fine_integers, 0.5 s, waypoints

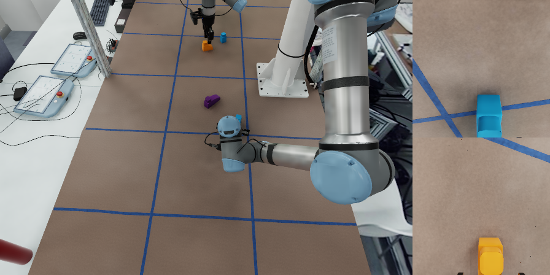R 421 -265 67, 0 -1 -100, 33 -94 1, 63. L 278 418 66, -15 -55 -82, 97 -25 0, 58. Camera 384 1103 993, 2 -57 -82, -100 -4 1
42056,-26464,6743,30906,5285,54,6255,27800,41790,6619,21277,16464,-6735,5846

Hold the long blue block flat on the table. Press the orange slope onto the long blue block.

42207,-26338,2476,30904,5270,54,5187,27840,41713,2534,21276,16460,-6737,5166
